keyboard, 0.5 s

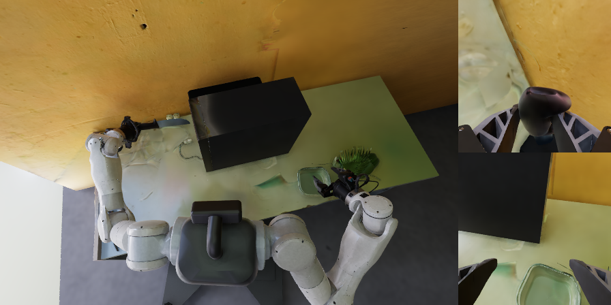R 349 929 302, -34 59 73, 91 1 42, 82. L -443 1043 582, 23 67 71, 14 -74 66, 28. Camera 1197, -2 92 39, 100 2 0

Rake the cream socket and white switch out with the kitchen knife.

L> a15 f35 s37 k11 q10 l13 x28
